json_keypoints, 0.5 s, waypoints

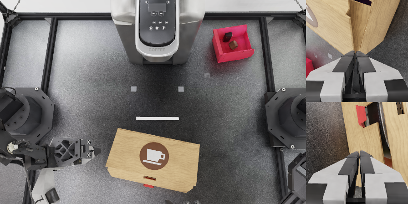R -259 -25 124, 60 42 -68, 80 -31 51, 0. L -123 170 163, 6 -64 -77, -7 76 -64, 0. Camera -165 1 815, 27 2 -96, 1 -100 -2
{"right": {"points": [-330.7, -75.3, 205.6, -267.0, -22.0, 118.4, -251.0, -28.3, 128.6]}, "left": {"points": [-129.3, 246.4, 254.8, -123.3, 177.2, 156.5, -121.8, 161.9, 169.3]}}

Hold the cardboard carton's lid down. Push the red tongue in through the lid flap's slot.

{"right": {"points": [-324.6, -65.5, 213.2, -263.3, -12.8, 124.0, -247.1, -20.0, 133.1]}, "left": {"points": [-129.2, 246.4, 254.7, -123.1, 177.3, 156.3, -121.7, 162.0, 169.2]}}
